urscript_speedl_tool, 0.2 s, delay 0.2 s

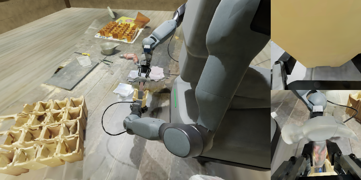R 42 550 618, -18 54 -82, -98 -1 21, 26. L 34 762 611, 17 50 85, 98 1 -21, 85. Camera 809, 0 70 71, 100 0 0

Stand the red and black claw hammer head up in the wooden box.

speedl(in_tool([-0.020, -0.004, 0.013, -0.01, 0.04, -0.02]), a=5) # right
rq_move(255) # right
speedl(in_tool([0.000, 0.000, 0.000, 0.00, 0.00, 0.00]), a=5) # left
rq_move(144) # left
